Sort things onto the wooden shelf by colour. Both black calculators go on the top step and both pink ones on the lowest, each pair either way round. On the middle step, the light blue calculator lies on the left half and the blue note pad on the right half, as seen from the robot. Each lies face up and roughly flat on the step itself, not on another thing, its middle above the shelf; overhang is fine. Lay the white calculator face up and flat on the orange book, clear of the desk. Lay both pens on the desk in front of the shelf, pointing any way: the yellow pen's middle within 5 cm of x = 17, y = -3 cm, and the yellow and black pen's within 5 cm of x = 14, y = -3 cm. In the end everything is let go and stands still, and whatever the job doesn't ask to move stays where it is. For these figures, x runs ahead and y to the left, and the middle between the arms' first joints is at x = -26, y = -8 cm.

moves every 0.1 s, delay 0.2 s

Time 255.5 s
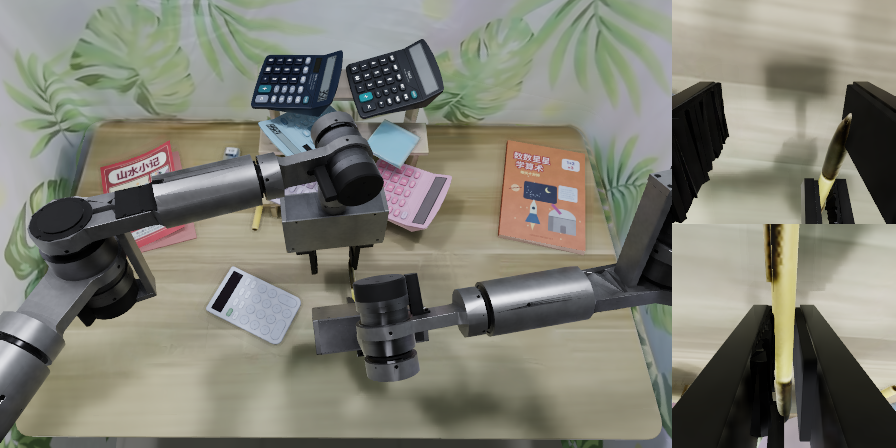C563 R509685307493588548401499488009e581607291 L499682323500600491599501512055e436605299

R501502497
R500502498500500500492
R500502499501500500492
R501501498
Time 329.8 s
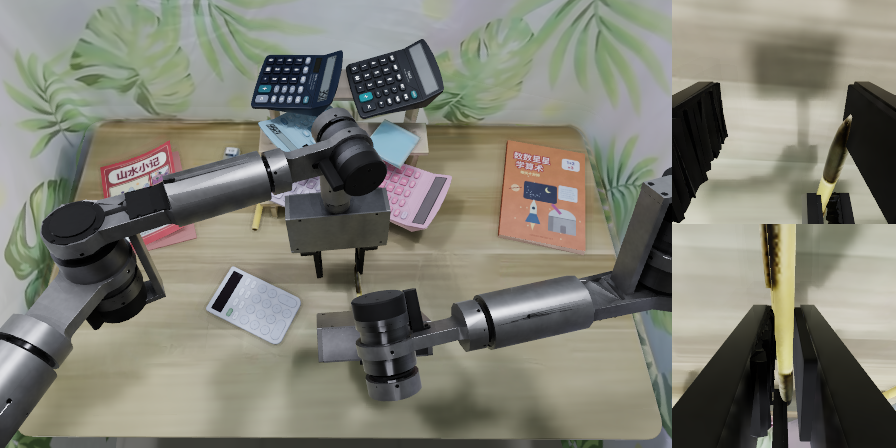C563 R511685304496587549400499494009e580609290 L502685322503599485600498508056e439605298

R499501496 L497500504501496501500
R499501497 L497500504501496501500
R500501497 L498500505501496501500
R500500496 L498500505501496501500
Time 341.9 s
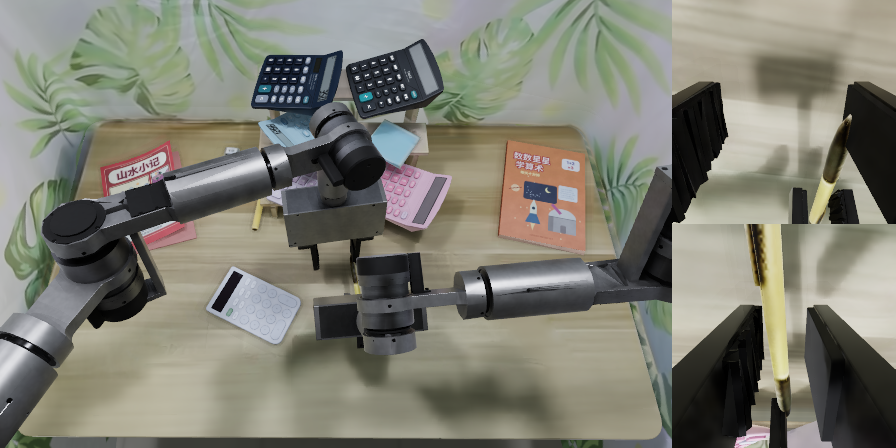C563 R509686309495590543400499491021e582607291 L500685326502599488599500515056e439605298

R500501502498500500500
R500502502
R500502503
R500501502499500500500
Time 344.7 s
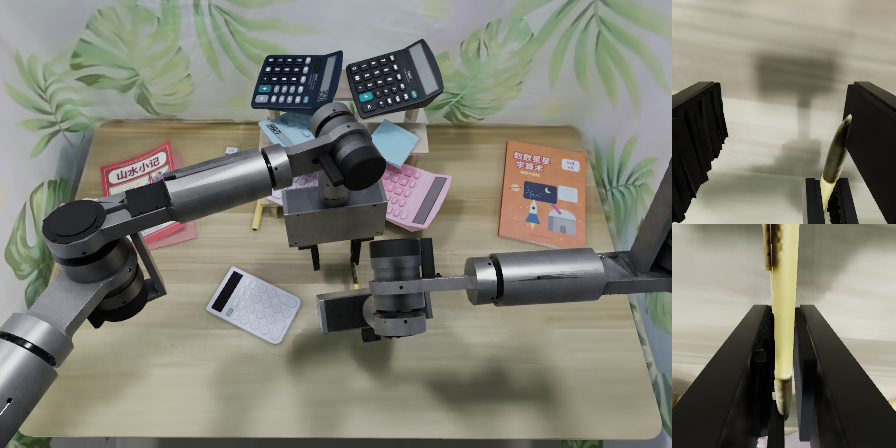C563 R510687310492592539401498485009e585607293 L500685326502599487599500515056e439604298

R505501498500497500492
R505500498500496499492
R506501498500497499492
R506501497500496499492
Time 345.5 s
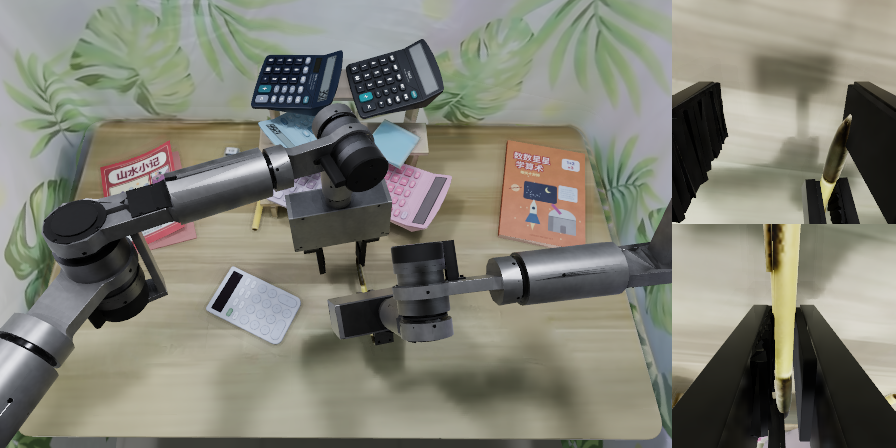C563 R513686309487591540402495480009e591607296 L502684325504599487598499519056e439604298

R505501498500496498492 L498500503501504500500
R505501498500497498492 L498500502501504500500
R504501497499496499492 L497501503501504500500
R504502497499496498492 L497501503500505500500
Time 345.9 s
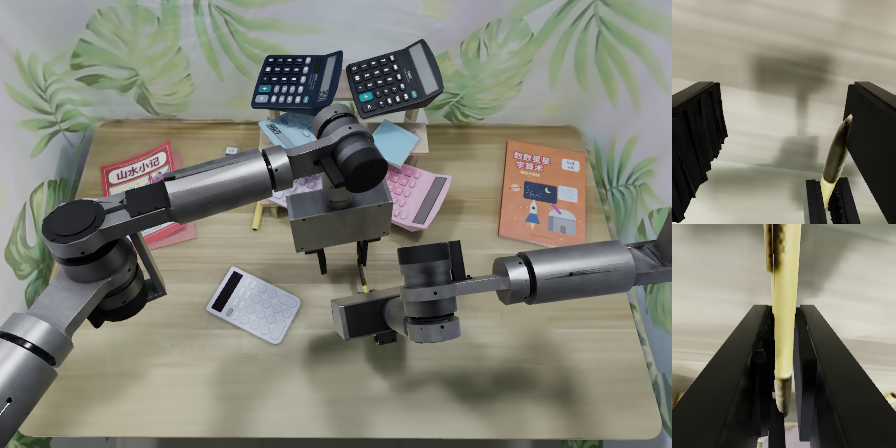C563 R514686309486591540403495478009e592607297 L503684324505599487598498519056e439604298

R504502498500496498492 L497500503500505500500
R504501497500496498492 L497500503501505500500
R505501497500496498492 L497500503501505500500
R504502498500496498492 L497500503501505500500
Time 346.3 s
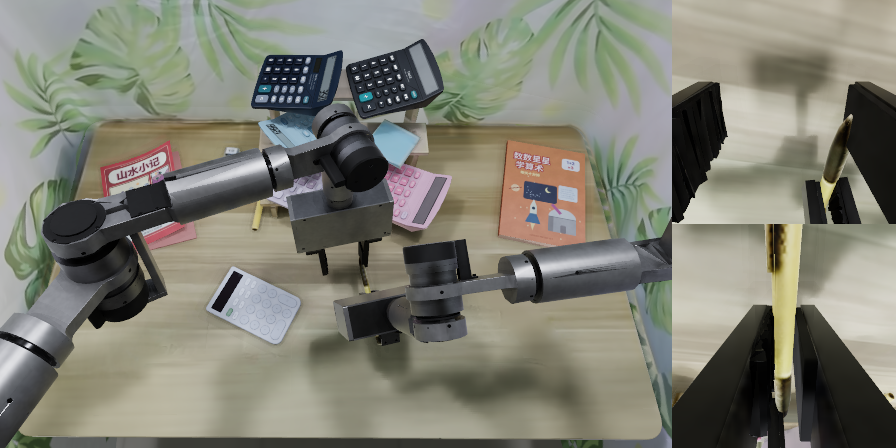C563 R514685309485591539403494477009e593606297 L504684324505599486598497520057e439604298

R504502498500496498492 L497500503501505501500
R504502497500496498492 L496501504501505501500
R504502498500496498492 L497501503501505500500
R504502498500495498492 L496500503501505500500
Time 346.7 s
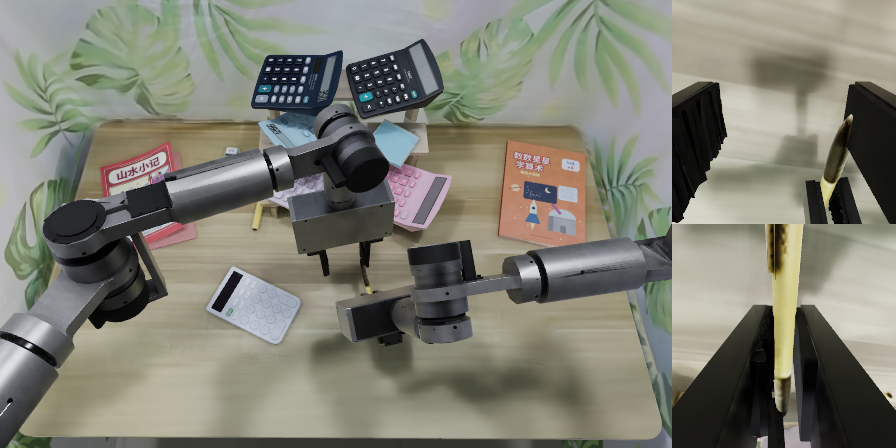C563 R515685309484591539403494476009e594606298 L504684324506599486598497520057e439604298

R505501497500495498492 L496500504501506500500
R505502498500496498492 L497501504501506500500
R505502498500496497491 L496501504501506501500
R504502498500496497491 L496500504501507501500
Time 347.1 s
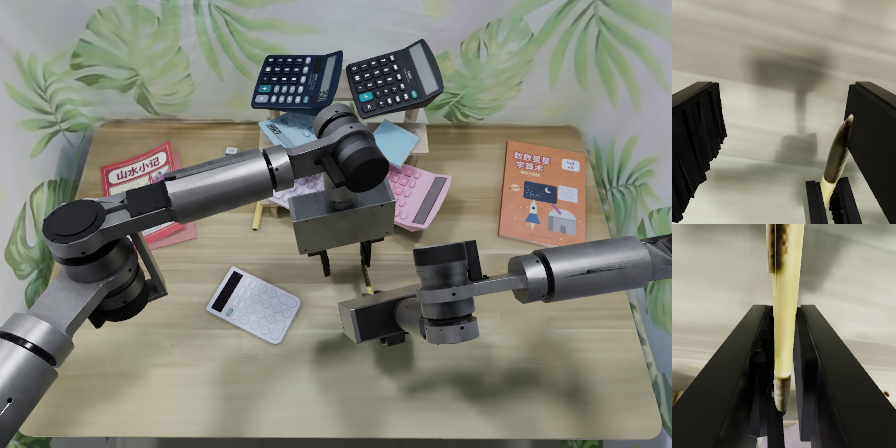C563 R516685309483590539404493474009e596606298 L504683324506599486598497521057e439604298

R502502498500496498491 L496500504501506500500
R502502498500496498491 L495501504502506500500
R503502497500496497491 L495501503502507500500
R503502498500497497491 L496500505501507500500
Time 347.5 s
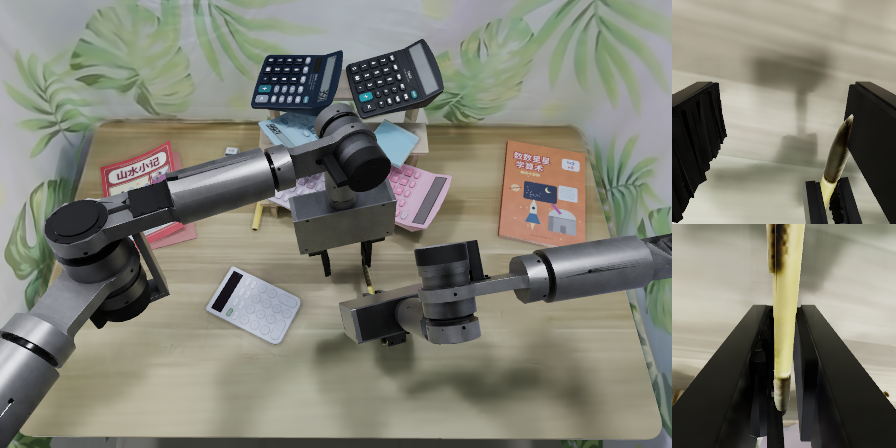C563 R516685309483590539404493473009e596606298 L505683324506599486598497522057e440604298

R503502498500497498491 L496500505501507500500
R503502498499497498491 L496501504501507501500
R503502498499497498491 L496501504501507501500
R503502498500497498491 L496500504501507500500
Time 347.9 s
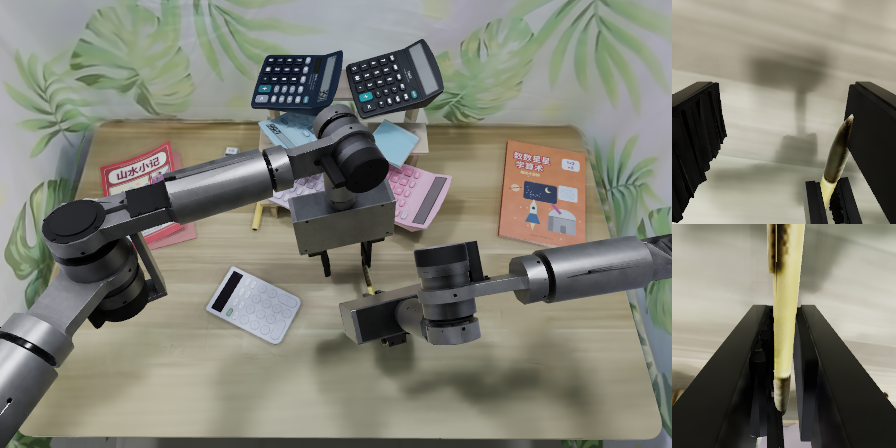C563 R516685309483590539404494473009e596606298 L505684323506599486598497522057e439604298

R503502498500497498491 L496500504501507500500
R503502498500497498491 L496501504502507500500
R502502498500497498491 L495501504502507500500
R502502498500497498491 L495500504501507501500
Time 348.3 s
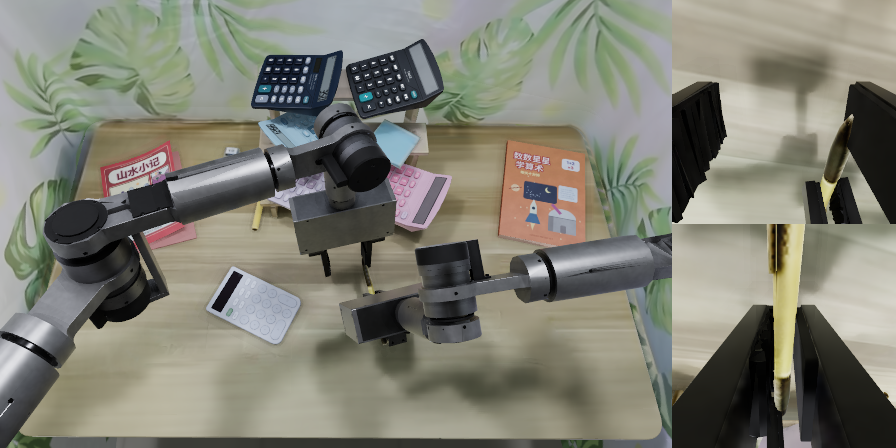C563 R516685309483590539404493473009e596606298 L505683324506599486598497522057e440604298

R503502498500497497491 L496500505501507501500
R503502498500497497491 L496501504501507500500
R503502498500496498491 L496501503501506500500
R503502498500496498491 L496500504501506500500
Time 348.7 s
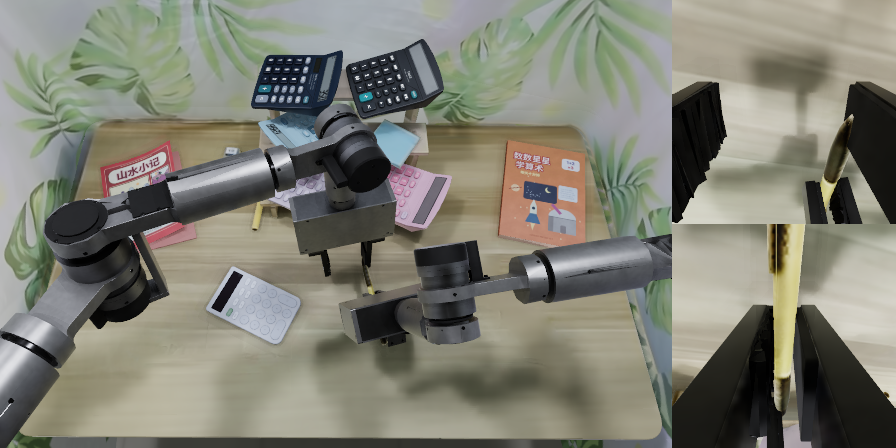C563 R516685309483590539404493474009e596606298 L505684324506599486598497521057e440604298

R503502498500497498491 L496500504501506500500
R503502498499497498491 L496501504501507500500
R503502498499497497491 L496501504501507500500
R503502498500497497491 L496500504502507500500
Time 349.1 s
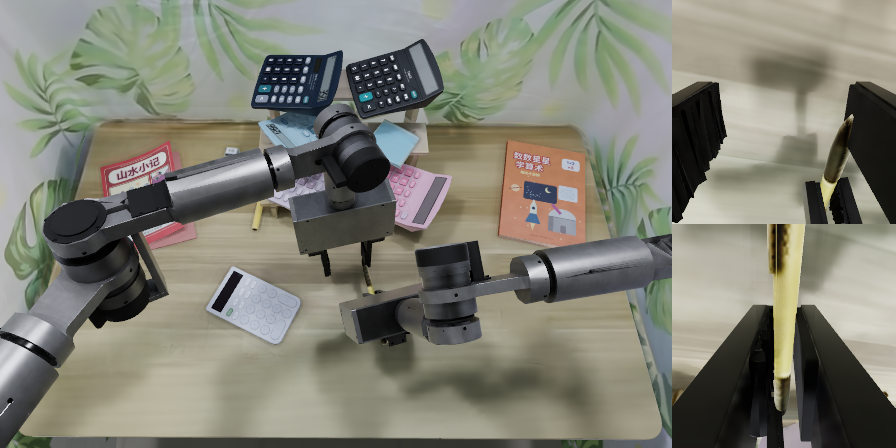C563 R516685309483590539404493473009e596606298 L505683324506599486598497522057e439604298

R502502498500497498491 L496500504502507501500
R503502498500497498491 L495501504501507501500
R503502498500497498491 L496501504501507500500
R502502498500497498491 L496500504501507500500
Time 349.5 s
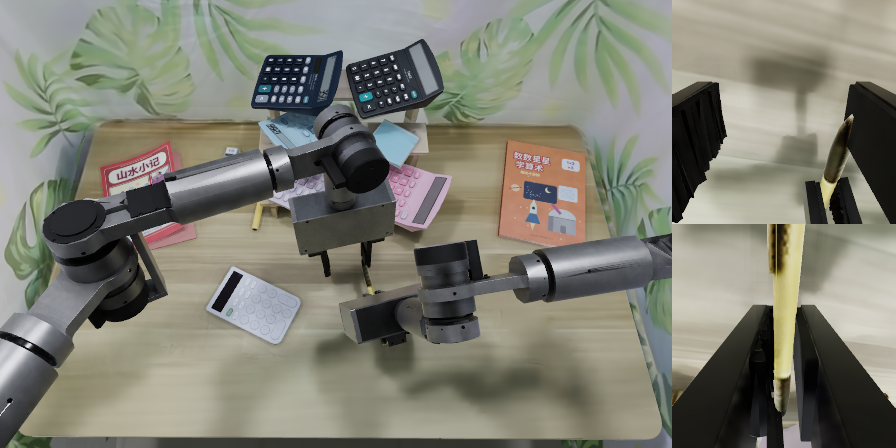C563 R516685309483590539404494473009e596606298 L505684324506599486598497522057e439604298

R503502498500497498491 L496500504501507500500
R503502498500497498491 L496500504501507500500
R503502498500497498491 L496501504501507500500
R503502498500497498491 L496501504501507500500
R503502498500497497491 L495500503501507501500
R503502498499497497491 L496500504501506501500
R502502498499496498491 L496500504501506500500
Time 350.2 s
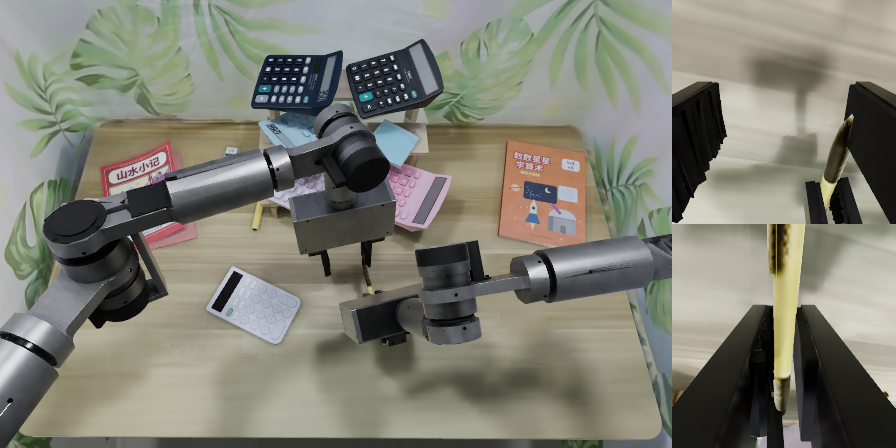C563 R516685309483590540404493473009e596606298 L505684324506599486598497521057e439604298

R503501498500496498491 L496501504502506500500
R503502498500497498491 L496501504502507500500
R503502498500497498491 L495500504501507500500
R503502498500497498491 L496500504501507500500
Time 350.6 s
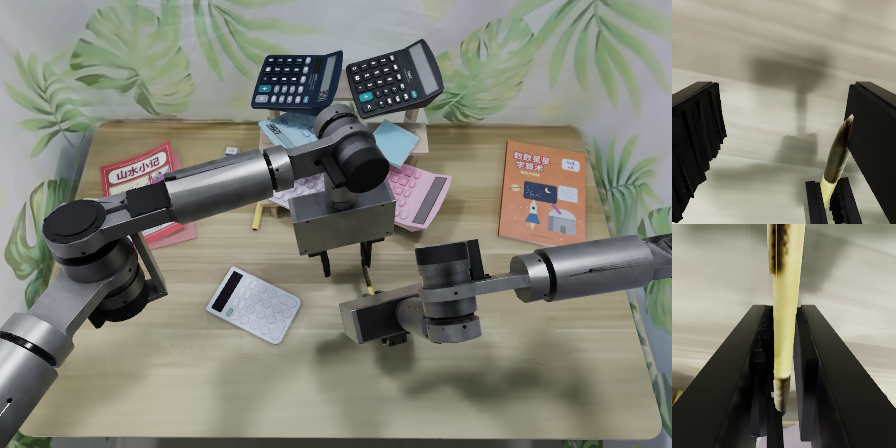C563 R516685309483590539404494473009e596606298 L505683323506599486597497522057e439604298

R503502499500498498491 L496501504501508500500
R500502497500499498491 L496501504501507501500
R497502496500500498491 L496500504501507501500
R496502496500501497491 L496500504501506500500
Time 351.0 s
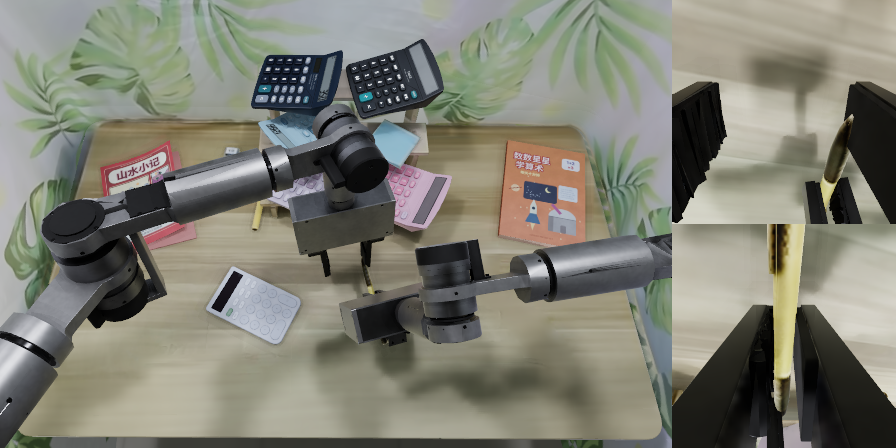C563 R516685309483590539404493473009e596606298 L505684324506599486598497521057e439604298

R496502496499501498491 L496501504501505500500
R498502497 L496501504501504501500
R499502497500500498491 L497500504501504500500
R498502496 L497500503501504500500
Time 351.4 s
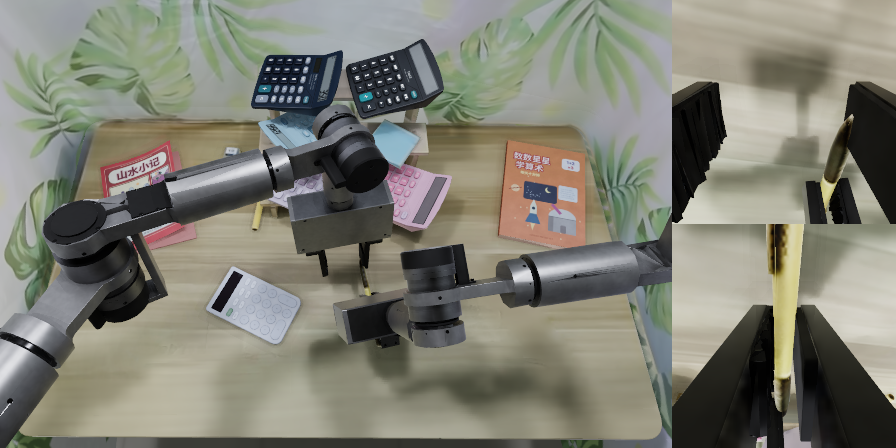C563 R514686308486591540403495478009e592607297 L504684324505599486598498519057e439605298

R498501496500500499492 L496501503501503501500
R498501497 L497500504501503501500
R498501497499500499492 L497500504501503500500
R498501497499501498492 L497500503
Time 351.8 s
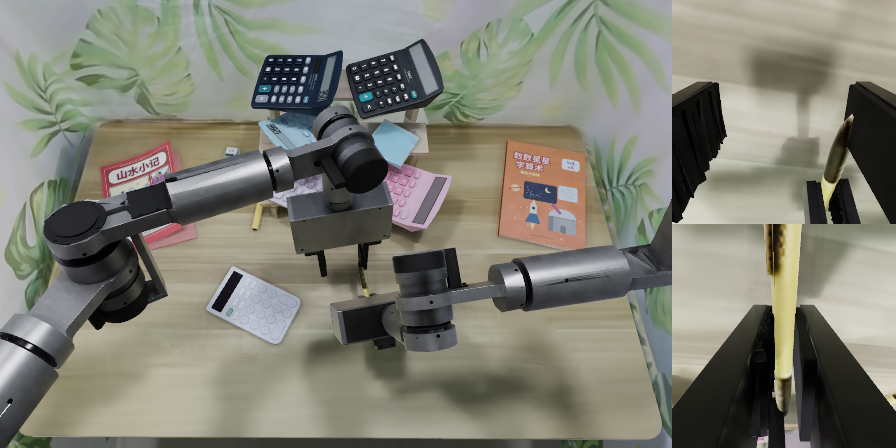C563 R514686308488591541402495481009e590607296 L503684323504599485599498517057e439605298

R498501497 L497500503
R498501496 L497500504
R499501497500500499492 L497500504
R499501497 L498500503
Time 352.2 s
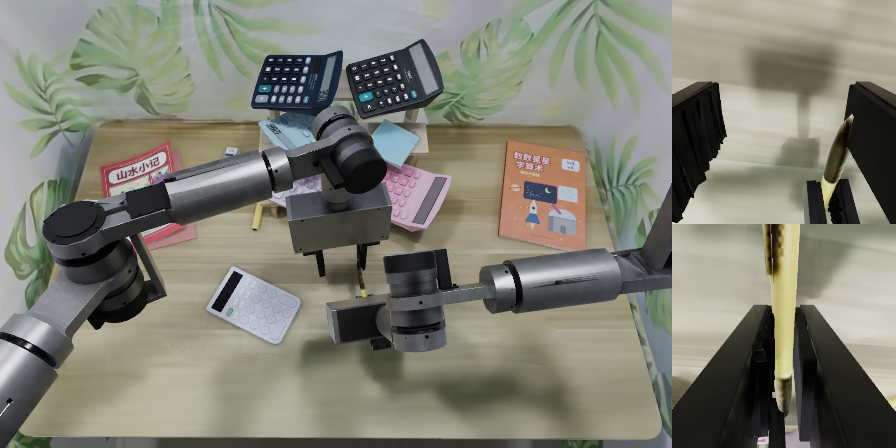C563 R513686308490591540401496483009e588607295 L503685323504599485599498515057e439605298

R498501496499500499492 L498500503
R498501497 L497500504
R499501497 L497500504
R499501497500500500492 L498500503
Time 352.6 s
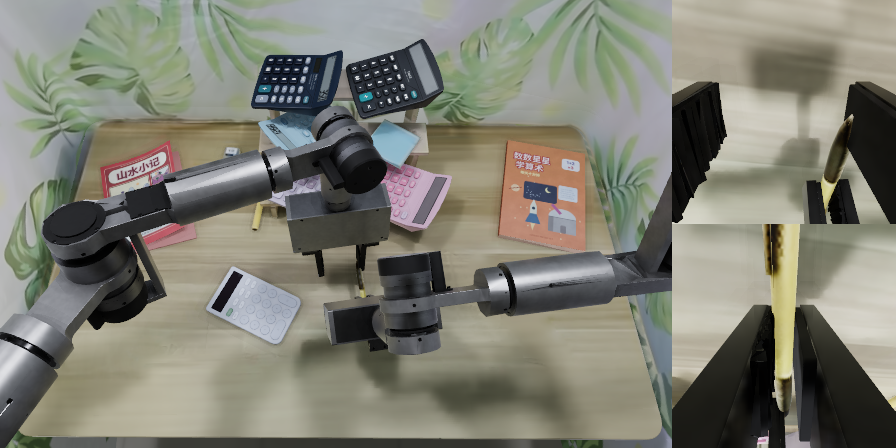C563 R512686308491591541401497485009e587608294 L502685323504599485599498514057e439605298

R498501497 L498500503
R498501497499500499492 L498500504
R498501497499501499492 L498500504
R498501496 L498499503
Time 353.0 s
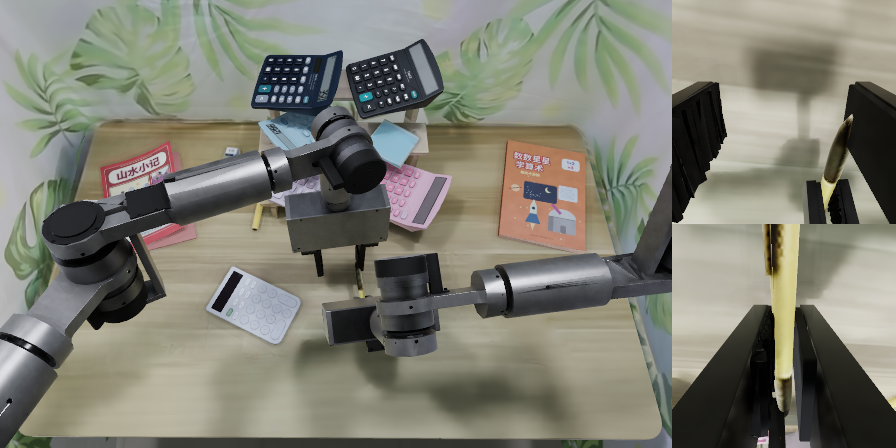C563 R512686307492591541401497486009e586608294 L502685323504599485599498513057e439605298

R498501496 L498499503
R499501497 L498500504
R500501497 L499500504
R500501497 L499500503
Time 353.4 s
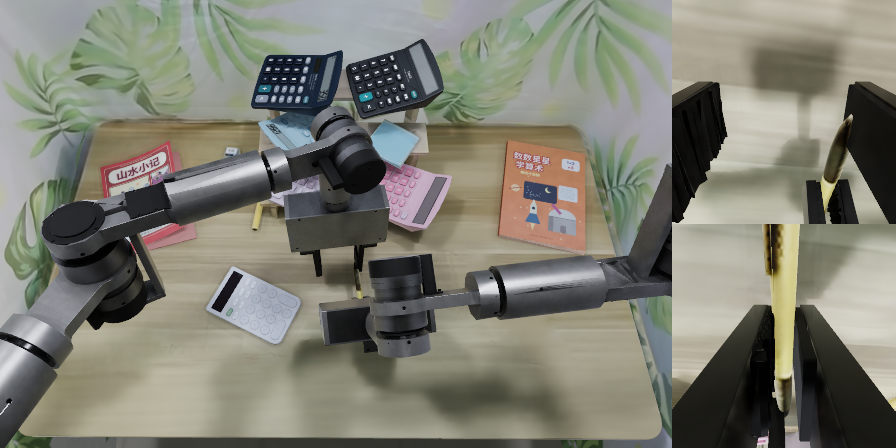C563 R511686307493591541401498487009e585608293 L501685323503599485599499512057e439605298

R500501497 L498500503
R500501497 L498499504
R500501498 L498499503
R500501498 L498500503
R500501497 L499500504
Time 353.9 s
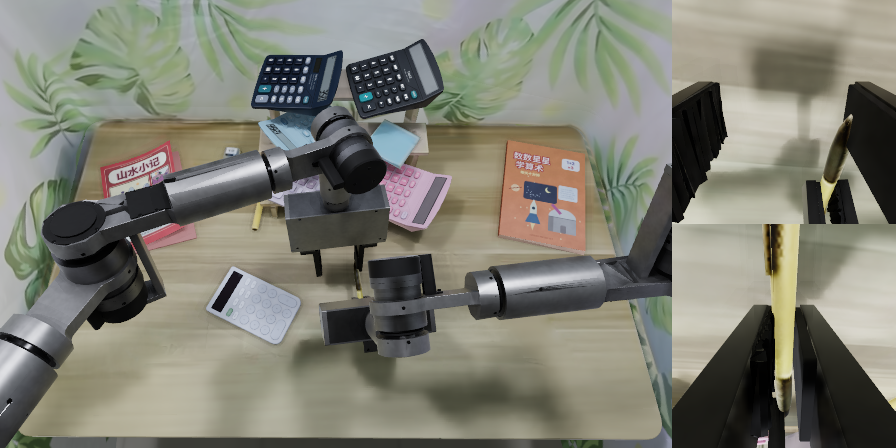C563 R511686307493591541401498487009e584608293 L501685323503599485599499512057e439605298

R500500497 L499500504
R501501497 L498499503
R500501497 L498499503
R500500497 L498500504
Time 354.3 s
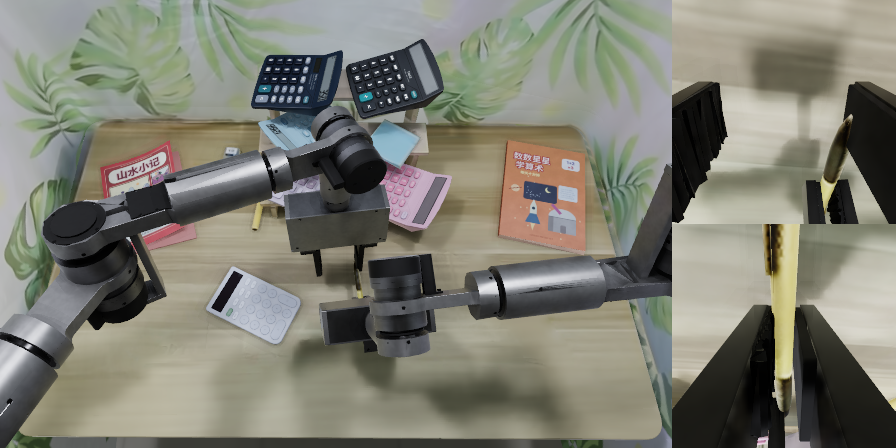C563 R511686307493591541401498487009e584608293 L501685323503599485599499512057e439605298

R500501497 L498500504
R500501497 L499500503
R500501498501500500492 L498500503
R500502498 L498499504
R500503497501500500492 L498499504
R500503498502500500492 L498500503
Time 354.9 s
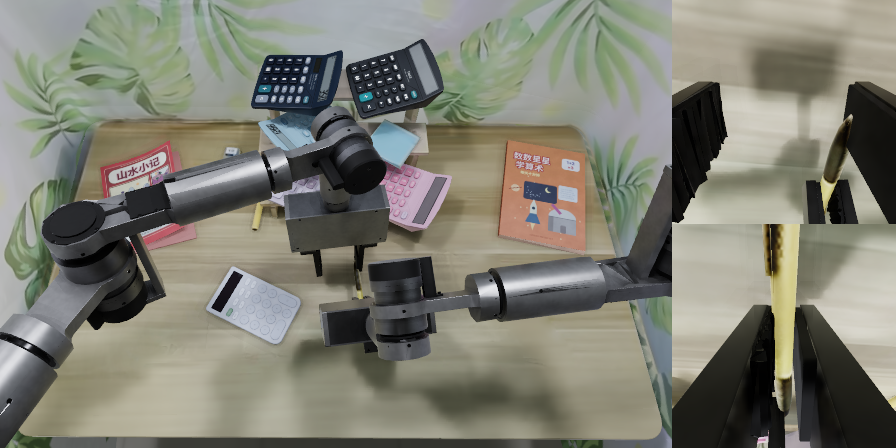C563 R511686307493590542401498487009e584608293 L501685323503599485599499512057e439605298

R500503498 L499500503
R500503497501499500492 L499499504
R500503497502499500492 L499499503
R501503498502500500492 L499499503
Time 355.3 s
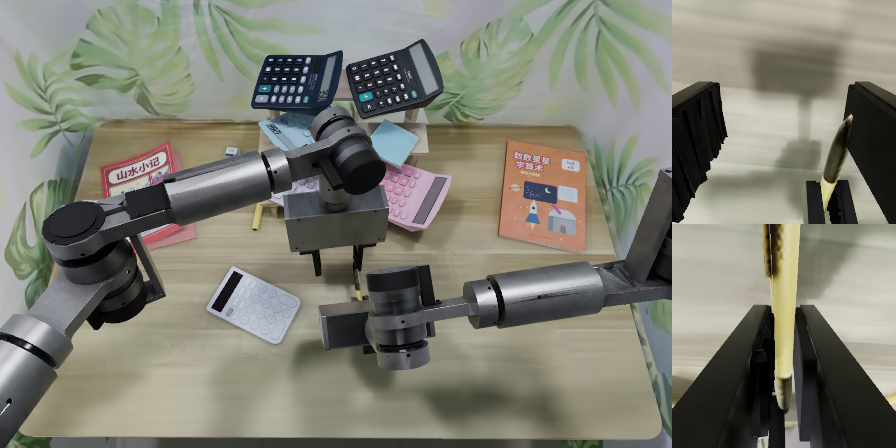C563 R511687308492589545401498487009e584608292 L501685323503599485599499512057e439605298

R501503497502500500492 L499499503
R500503497 L498500503
R500503497501500500492 L498500503
R501503498502500500492 L499499503
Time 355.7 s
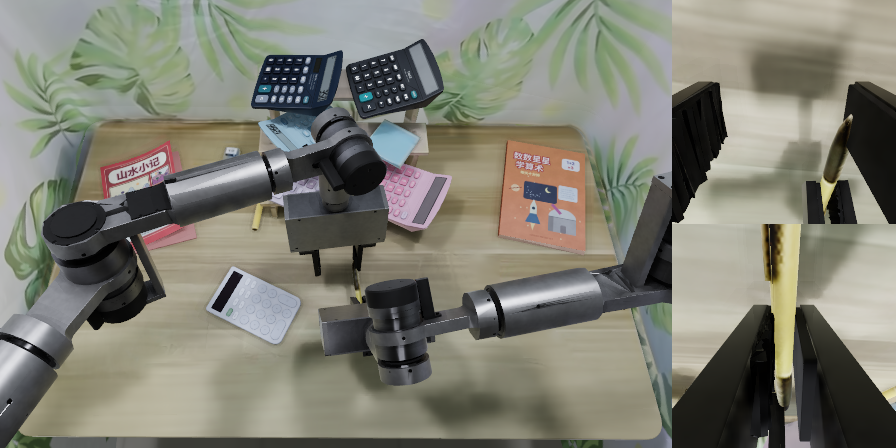C563 R510687308491587549401497487009e583609292 L501685324502599486599500512057e439605298

R501503497 L499499503
R501503497 L499499503
R501503498 L499499503
R501503497 L499499503
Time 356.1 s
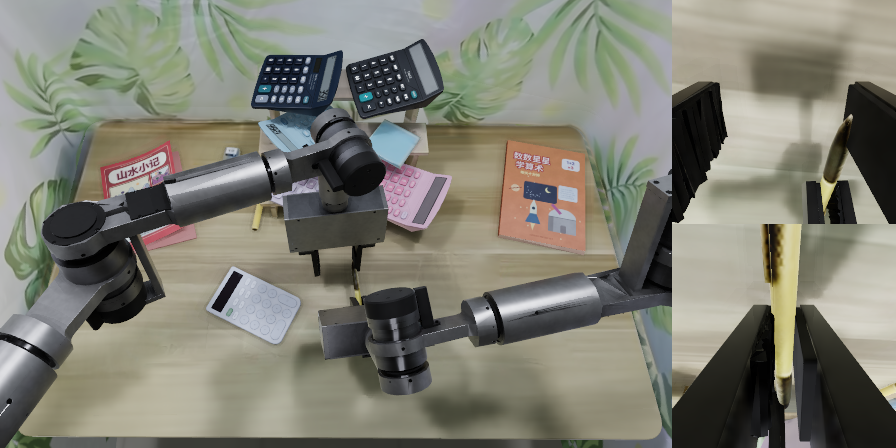C563 R510688308491586551401497487009e583610291 L501686324502599486599500512057e439605298

R501502497 L500499503
R501502498 L499499503
R501503497 L499498503
R501502497 L499498503
R501502497 L499499503
R501503497 L500499503
R501503497 L500498503
R501502497 L499498503
R501502497 L499499503
R501503497 L500499503
R501503497 L500498503
R501502497 L499498503
R501502497 L499499503
R501503497 L499499503
R501503497 L499498503
R502502498 L500498502
R502502497 L500499502
R501503497 L500499503
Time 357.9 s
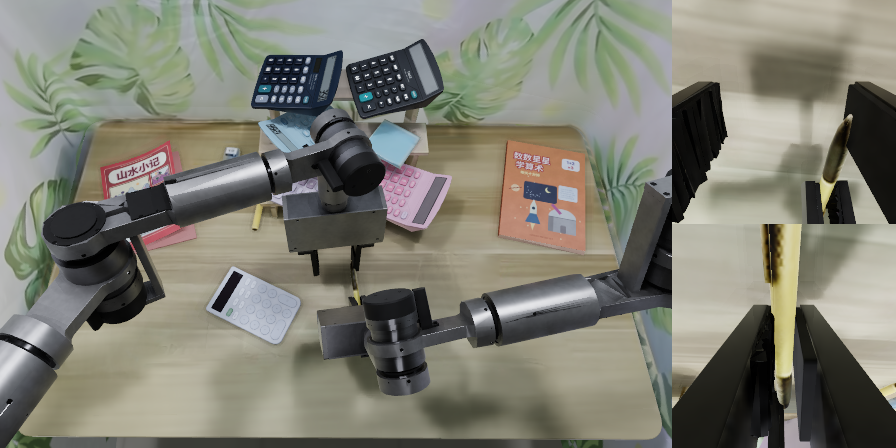C563 R510688308491585551401497487009e583610291 L500686324502599486599500512057e439605298

R501503498 L500498503
R502503497 L499498503
R501502497 L499499503
R501502497 L500498503
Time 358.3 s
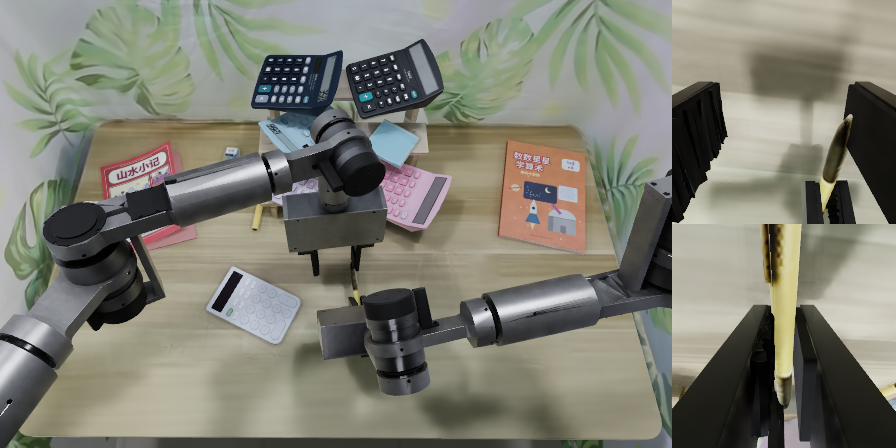C563 R510688308490585551401497487009e583610291 L500686324502599486599500512057e439605298

R502503497 L500498503
R502503497 L500499502
R501502497 L499498502
R501502497 L500498503
R501503497 L500498503
R501503497 L500498503
R501502497 L500498503
R502502497 L500498502
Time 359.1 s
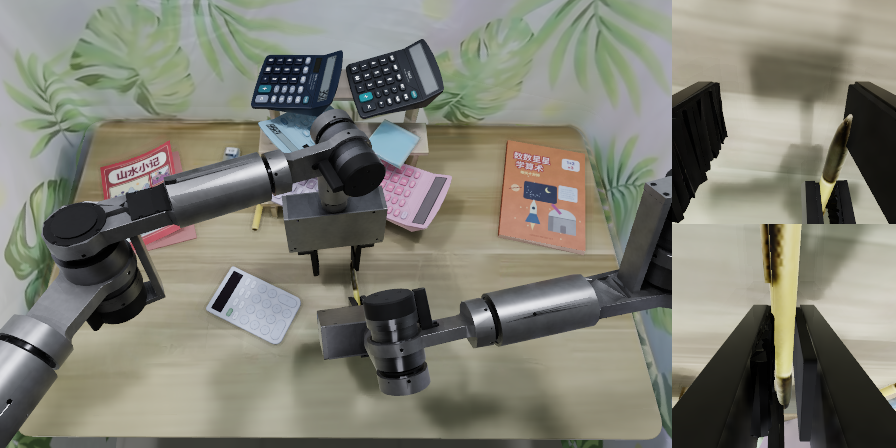C563 R510688308490585551401497487009e583610291 L500686324502599486599500512057e439605298

R502503497 L500499502
R501503497 L500498503
R501502497 L499498503
R502502497 L500499503
R502503497 L500498503
R501503497 L500498503
R501502497 L500498502
R502502497497499499492 L500498502
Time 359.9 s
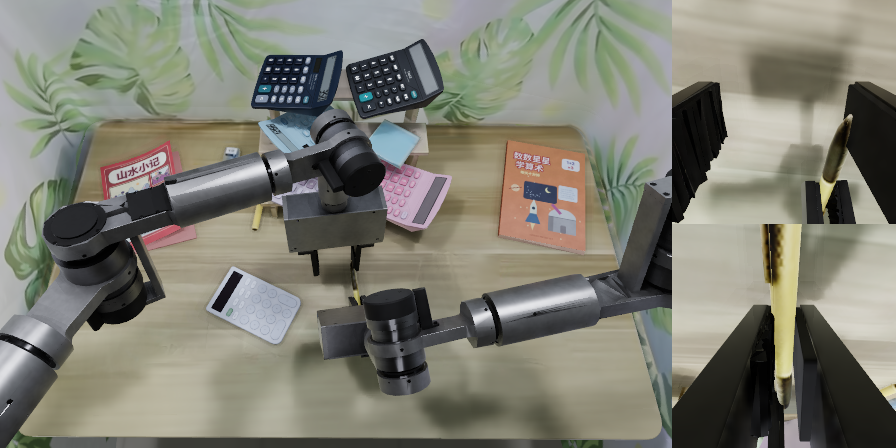C563 R510688308490585551401497487009e583610291 L500686324502599486599500512057e439605298

R502500496495499499492 L500498503
R501499496495500499492 L500498503
R502499497495500499492 L499498503
R500498496494500499492 L499499503
R507502488490499497492 L496496513503498501500
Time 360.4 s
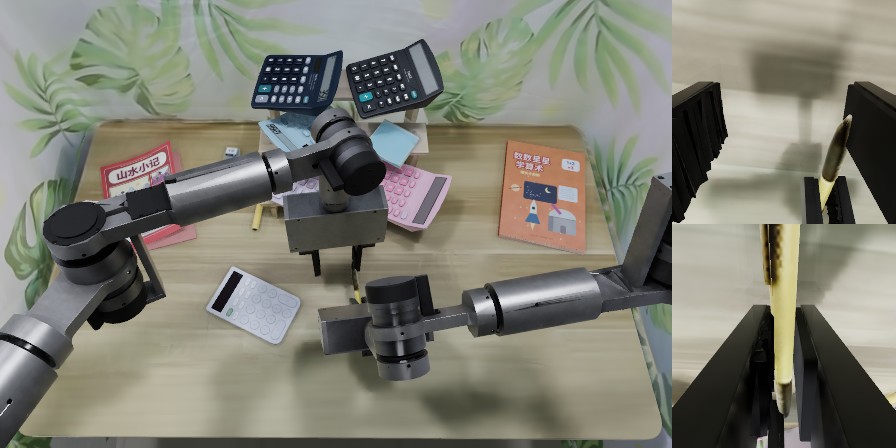C563 R510688307491588547401497487009e584609292 L501685324502599486599500512056e439605298

R503497498495500499492 L499498504
R501497497495500499492 L499499503
R501498497495500499492 L498500503
R500497498495500499492 L498500504
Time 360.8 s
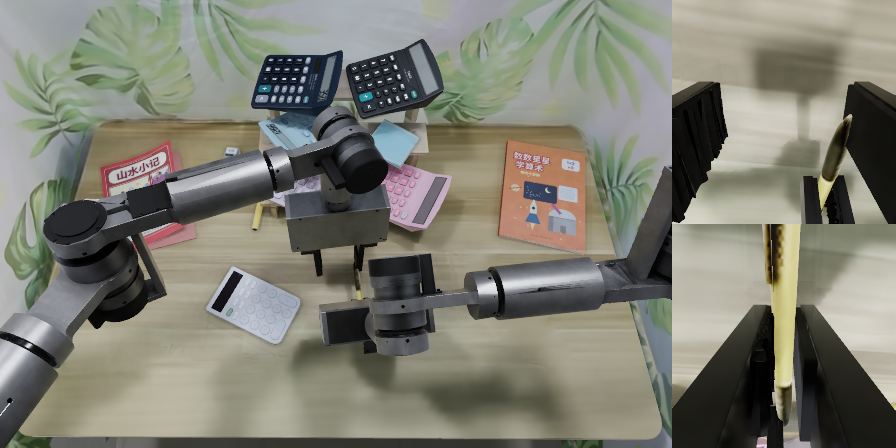C563 R511687307493592539401498487009e585609293 L501685323502599485599499512056e439604298

R500497497495500499492 L498500503
R500497497495500500492 L498500503
R500498497497500500492 L498500504
L497500504
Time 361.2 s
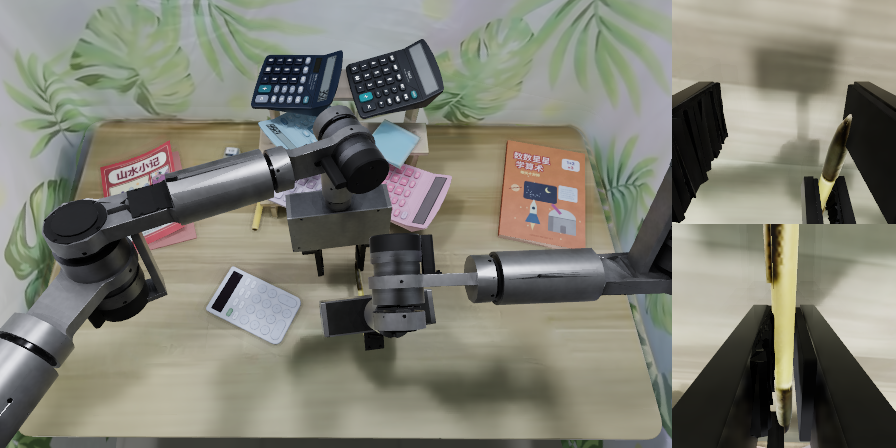C563 R512687306495594533401499487009e585608293 L502684323503599485599499512056e439604298

R499500498 L497500503
R499500498 L498501504
R500500497 L498501504
R500499497 L498500503
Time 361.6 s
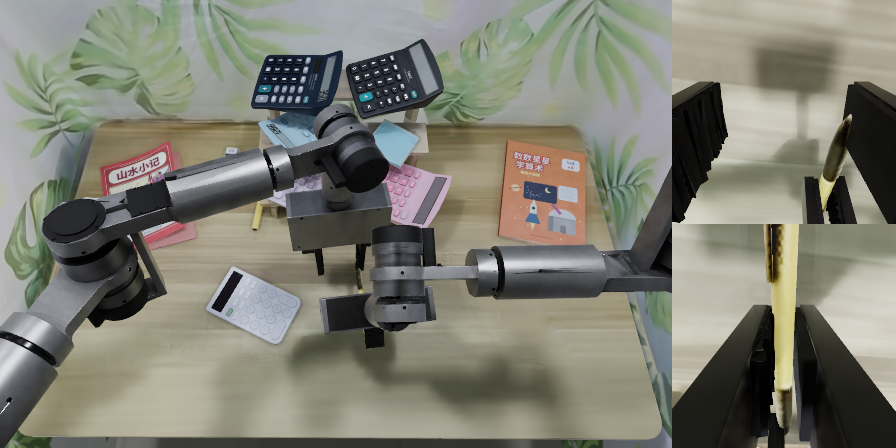C563 R512686307495595532401499488009e585608293 L502684323503599485599499512056e439604298

R500499498 L498500503
R500500498 L497500504
R499500497 L497501504
R499499497 L498501504
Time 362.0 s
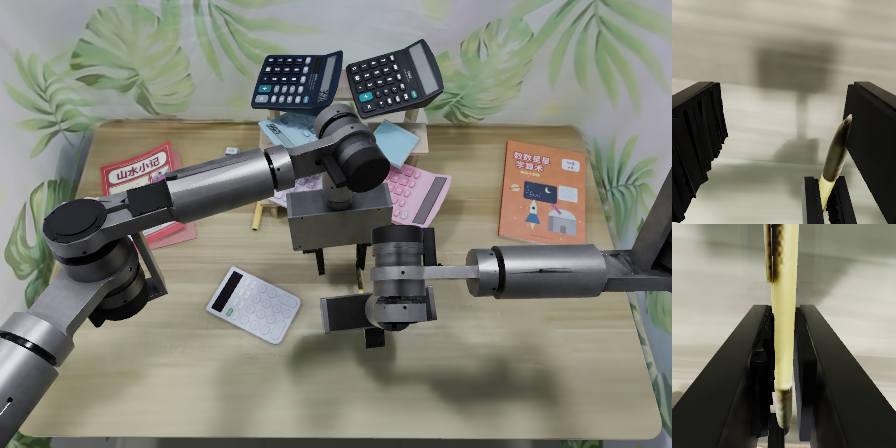C563 R512686307495595532401499488009e585608293 L502684323503599486599499512056e440604298

R500499498 L498500504
R500500498 L497500504
R499500497 L497500504
R499499497 L498500503
R500499497 L497501503
R500500497 L497501504
R499500498 L498500504
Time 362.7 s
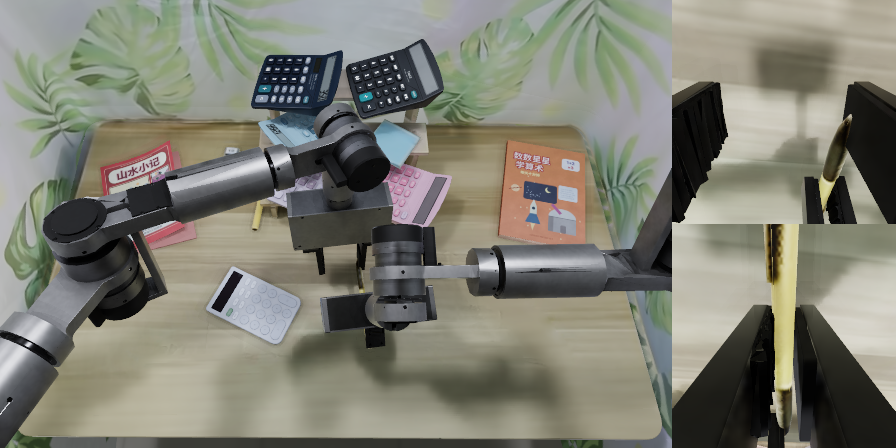C563 R512686306495595532401499488009e585607293 L503683323503599486599498511056e440604298

R499499498 L498500504
R500499497 L497501504
R499500497 L497501504
R499500497 L497501504
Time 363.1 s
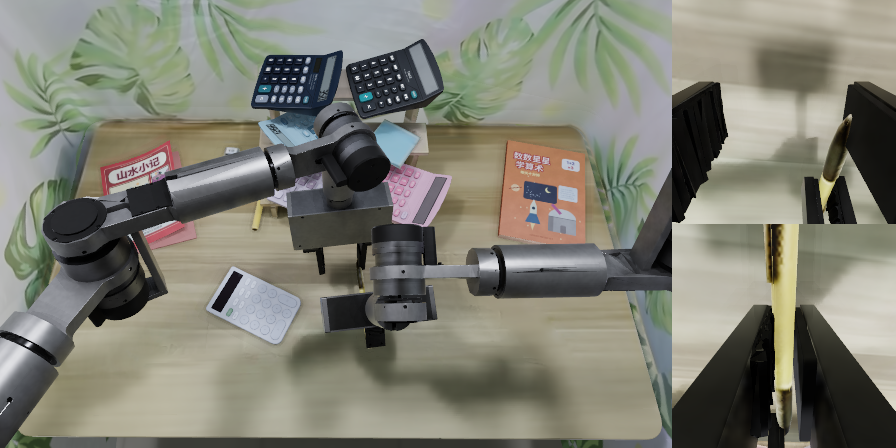C563 R512686307495595532401499488009e585607293 L503683323503599486599498511056e440604298

R499499497 L497501503
R499499498 L497500504
R500500498 L497501504
R500500497 L498501504
R499499497 L498500504
R499499498 L497501504
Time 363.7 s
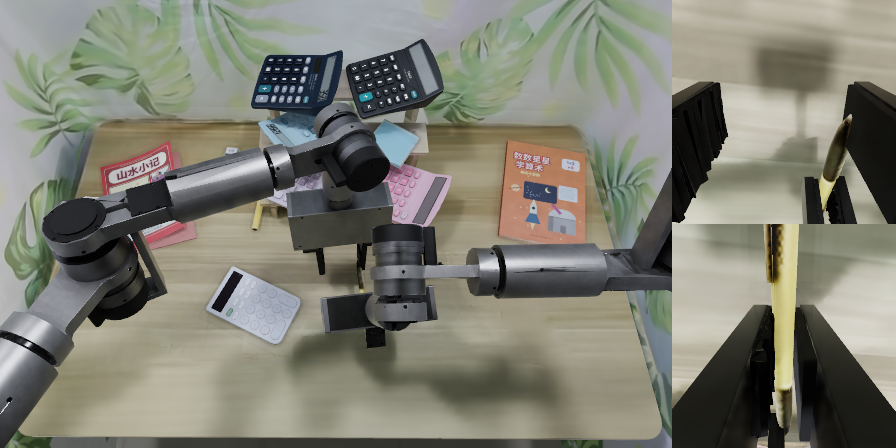C563 R512686306495595532401499488009e585607294 L503683323503599485599498511056e440604298

R499500497 L497501504
R499500497 L497500504
R499499497 L497501504
R500499497 L497501504
R500500498 L497500504
R499500498 L497501504
R499500497 L497501504
R499500497 L497501504
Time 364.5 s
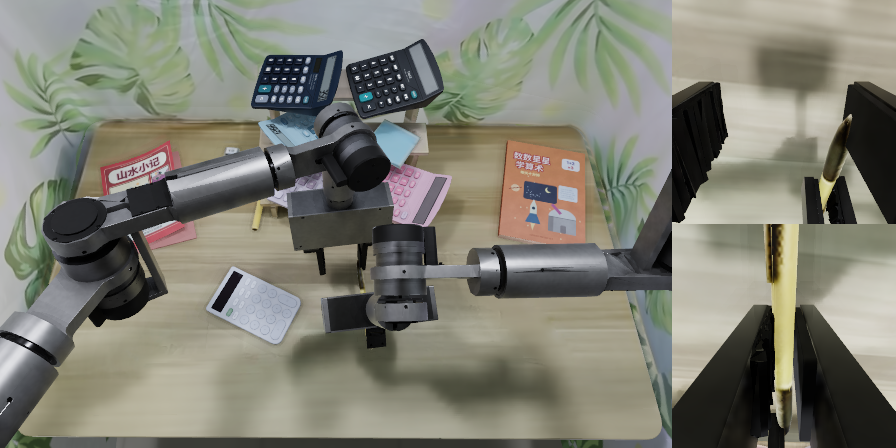C563 R512686306495595531401499488009e585607294 L503683323504599485599498511056e440604298

R500499497 L497501504
R500499497 L497500504
R499500497 L497500504
R499500497 L497501504
R499499497 L497501504
R499499498 L497501504
R500500498 L497501504
R500500497 L497500504
R499499497 L497501504
R499500498501499500492 L497501504
R499502498 L497501504
R499502497501499500492 L497501504
R500502498502500500492 L497501504
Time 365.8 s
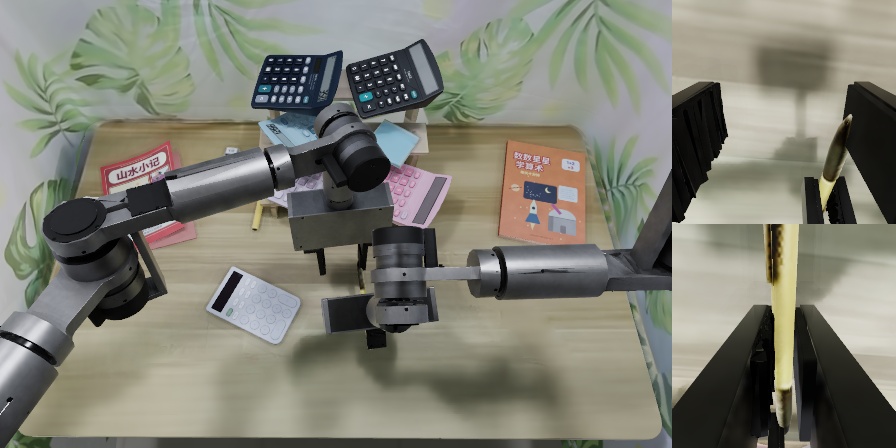C563 R512686306495595532401499488009e585607294 L503683323504599485599498511056e440604298

R499502498502500501492 L497501504
R499501497502499501492 L497500504
R500502497 L497500504
R499502498502499500492 L498501504
